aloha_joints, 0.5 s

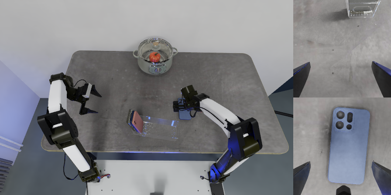R joints 22 97 66 -39 7 21, 357 -179 67, 33 2 -94, 3 -100 -2, 87. L joints 19 108 94 -88 38 121, 334 305 153, 2 -65 -76, -99 9 -10, 87. Camera -89 50 925, 52 0 -86, 0 -100 1
[0.335, 1.888, 1.639, -1.532, 0.664, 2.110, 0.99, 0.376, 1.686, 1.156, -0.676, 0.121, 0.368, 0.99]

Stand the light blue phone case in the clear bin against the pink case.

[0.335, 1.888, 1.639, -1.532, 0.664, 2.110, 1.00, 0.354, 1.705, 1.163, -0.675, 0.150, 0.399, 1.00]
